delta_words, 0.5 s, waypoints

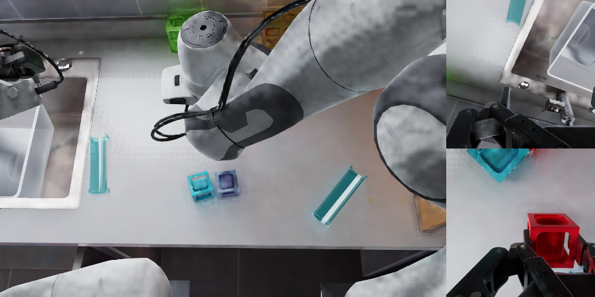R -65 845 396, -1 100 2, 71 2 -70, 45. L -391 598 360, -11 96 27, -93 0 -37, 88. Camera 912, -6 92 38, 100 7 0

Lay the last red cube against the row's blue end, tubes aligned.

R left 51 down 1 away 75 tipnear 1 cw 33 close 41 L right 0
